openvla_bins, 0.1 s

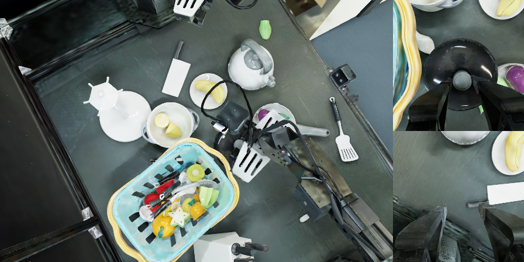R 16 -272 673, 20 26 95, -40 90 -17, 41. L 102 34 666, -28 -2 96, 57 -81 15, 26. Camera 759, 0 -17 -99

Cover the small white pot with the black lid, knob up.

128 128 128 128 128 128 171 124 123 128 128 129 134 0
